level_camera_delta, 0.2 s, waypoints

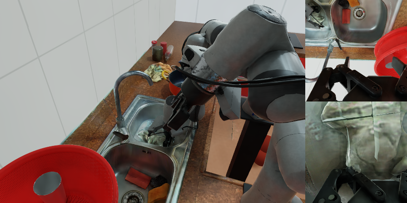R 96 965 835, -1 100 -1, 42 1 91, 73. L 50 400 449, -44 88 19, -33 3 -94, 88. Camera 793, 0 60 80, 100 0 0

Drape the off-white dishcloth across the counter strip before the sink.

R503500501500500499460 L500500500
